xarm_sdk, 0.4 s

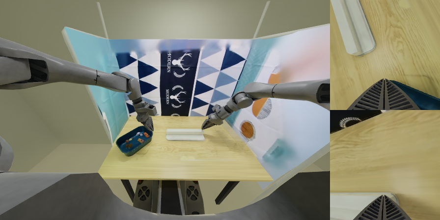R 334 -284 67, 27 38 -88, -4 -91 -41, 0. L 261 119 117, 5 -26 -97, -91 38 -15, 0. Base. Camera -238 25 578, 86 0 -51, 0 -100 0
right.set_servo_cartesian([334.2, -284.4, 67.2, -155.2, -13.5, -8.9])
right.set_gripper_position(0)
left.set_servo_cartesian([261.4, 119.0, 117.2, -171.4, -12.4, -114.4])
left.set_gripper_position(0)
base.move(0.0, 0.0, 0.0)

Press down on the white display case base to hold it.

right.set_servo_cartesian([334.2, -284.4, 67.3, -155.2, -13.5, -8.8])
left.set_servo_cartesian([251.9, 166.1, 108.1, -172.2, -11.8, -118.6])
left.set_gripper_position(269)
